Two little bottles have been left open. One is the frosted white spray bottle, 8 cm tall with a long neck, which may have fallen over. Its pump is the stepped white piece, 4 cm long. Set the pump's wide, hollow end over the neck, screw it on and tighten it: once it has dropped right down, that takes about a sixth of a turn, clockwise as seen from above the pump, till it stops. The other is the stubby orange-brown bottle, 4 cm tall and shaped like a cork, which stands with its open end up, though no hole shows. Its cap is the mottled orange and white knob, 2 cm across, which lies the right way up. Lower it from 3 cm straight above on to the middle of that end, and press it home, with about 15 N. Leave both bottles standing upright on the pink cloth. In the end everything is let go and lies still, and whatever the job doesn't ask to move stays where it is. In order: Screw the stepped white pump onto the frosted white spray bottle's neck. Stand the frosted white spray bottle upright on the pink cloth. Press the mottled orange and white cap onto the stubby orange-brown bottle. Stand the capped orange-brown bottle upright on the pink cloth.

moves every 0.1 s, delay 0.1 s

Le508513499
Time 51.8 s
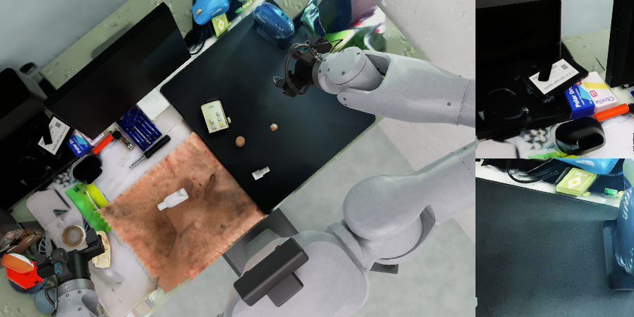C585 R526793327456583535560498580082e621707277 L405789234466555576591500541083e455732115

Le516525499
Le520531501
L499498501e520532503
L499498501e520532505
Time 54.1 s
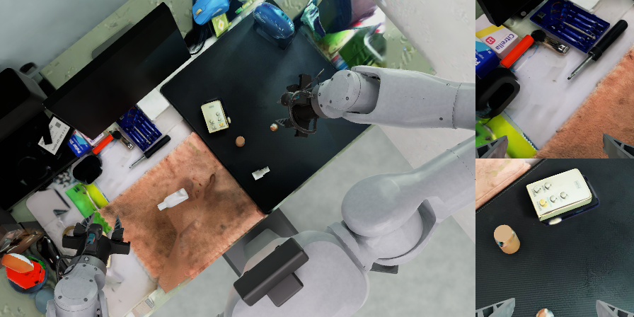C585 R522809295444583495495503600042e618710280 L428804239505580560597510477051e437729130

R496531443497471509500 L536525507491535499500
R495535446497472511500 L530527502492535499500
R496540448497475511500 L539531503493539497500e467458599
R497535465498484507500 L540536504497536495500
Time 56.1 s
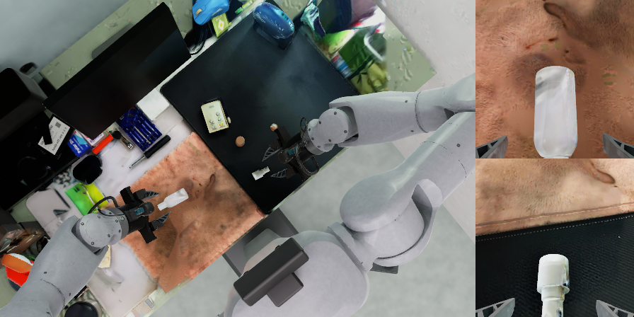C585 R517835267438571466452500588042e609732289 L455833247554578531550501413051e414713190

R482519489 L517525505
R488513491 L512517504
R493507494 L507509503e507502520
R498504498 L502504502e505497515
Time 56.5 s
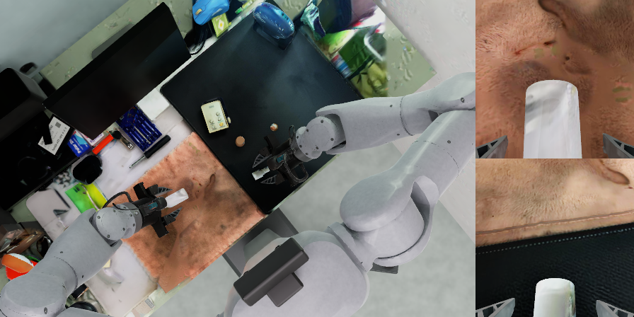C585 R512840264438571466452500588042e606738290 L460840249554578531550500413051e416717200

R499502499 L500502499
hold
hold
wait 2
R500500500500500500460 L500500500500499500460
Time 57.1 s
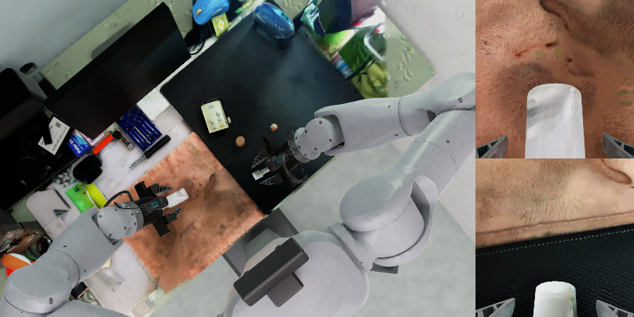C585 R512840264438571466452500588042e606739290 L460840249554579530549500413051e417716202

R500500500500500500460 L500500500500499500460
R500500500500500500473 L500500499500500500463
R500500500500500500480 L499500499500500500472
R500500500500500500480 L499500500500500500472
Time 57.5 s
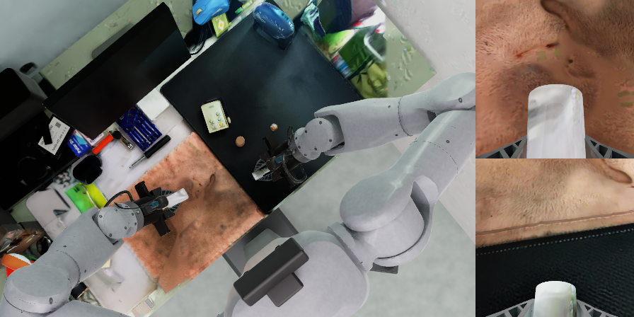C585 R512840264438571466452500588020e606739290 L460840249554579530549500413028e417716202

R500500500500500500480 L499500500500500500472
R500496500 L500495500
R500492500 L500490500
R500476501 L500477499
R500462501 L499467499501501500490e502467497
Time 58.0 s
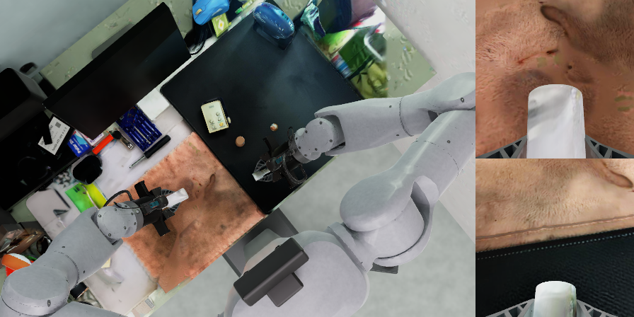C585 R512836263439571465452501588020e607736289 L460836249554579529549500413028e417712202

R497454502506492502490 L501472503508512503490e505472505
R495452502511484504490 L503484504513523506490
R489452503518474507490 L508493504518532507490
R486455503523466509490 L509498505523538508490
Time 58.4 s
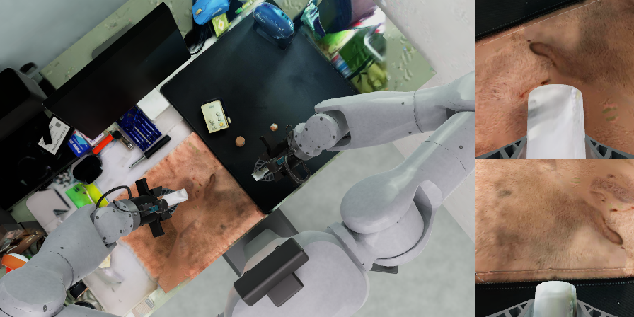C585 R511819263444573462433487573020e610728290 L462828250557578527519519404028e418705204

R482468502522463511490 L509500506525540507490
R482480501521462512490 L510500507525540506490
R482491499519461512490 L510499508526539506490
R482495500518460513490 L511499508527539505490
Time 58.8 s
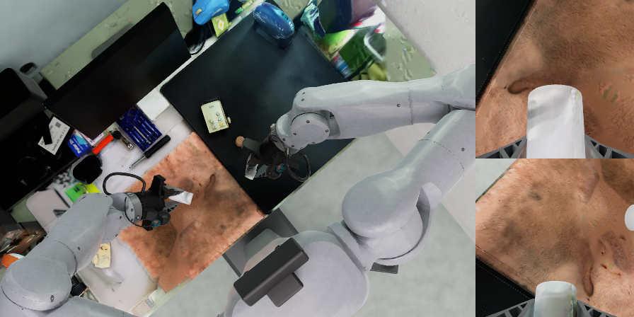C585 R505810262455578456411459518020e605730293 L465828252562576519460552425028e420707208

R481497500516460514490 L511499508528538503490e505507512
R482498499515459514490 L510500508529537502490e507506516
R482498499514459515490 L509502505529538503490
R482498498512459516490 L509502505529537502490
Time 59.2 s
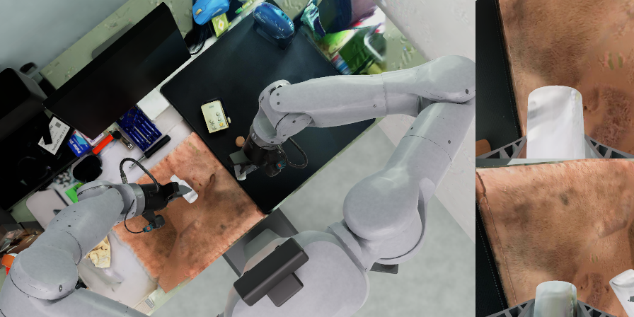C585 R500810262468581451430445455020e594737298 L469828255568572513430570486028e422710212

R482498498510459516490 L510500507530536501490
R482498498508459516490 L510500507531536500490e512506520
R482497498506459517490 L510500506531536499490e514506522
R485498500506459517490 L508502503531536499490
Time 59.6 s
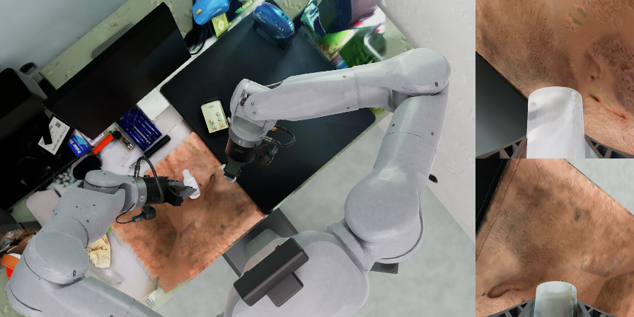C585 R493810260479580444480440423020e582738303 L473827258574567507441559555028e425713218

R486498504507454520490e451464520 L509502505532534498490
R486498503506448522490e446466516 L510501506534534497490
R488499502504442524490e442467512 L510500507533532496490e517509521
R490499501503438525490e439471508 L509501507531530495490e532505534
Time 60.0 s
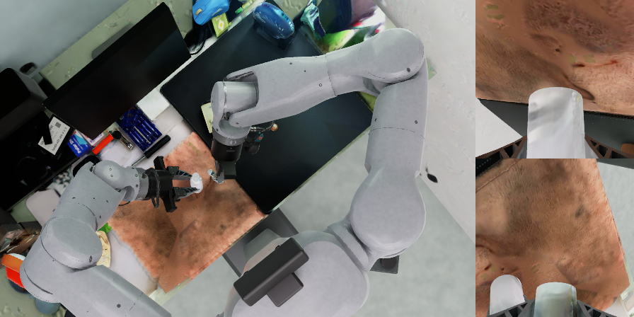C585 R486809259485578439532446422020e566729308 L477826260579561502482520596028e431716225

R493500502502438526490e442477503 L505507501520520498490
R492501503501443524490e448486498 L502511496510511503490e534502528
R493501503501471512490 L499508494503506503490
R495500500500494503490 L500502497
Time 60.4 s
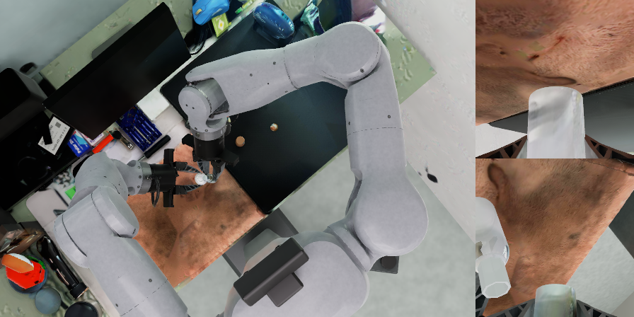C585 R483809260504577436587466465020e551723309 L479829260579561498502500600028e442717236

hold
hold
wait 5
R498500500499496502490 L500500500500499500490
R497500500499491505490
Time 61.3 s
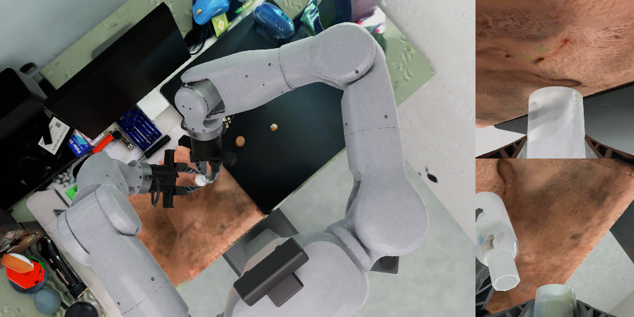C585 R483809260505576435588466467020e548723309 L479829261579561499502500600028e442717235

R492501499496477513490 L500500500500496499490e485499489
R488500498493466520490 L500499501500494499490e480499484
R485503498493467520490 L501497502501492498490
R486504497492470519490 L501497502501493498490
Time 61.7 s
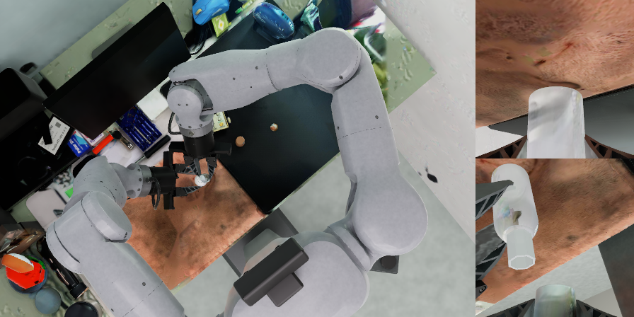C585 R479809260514573433599489508020e541725307 L479829261580560505495499600028e438717232

R491507497495482511490e477502492 L500498500500495499490
R495508498498494504490e484496495 Le484501485
R499505501 Le485502486
L500497503
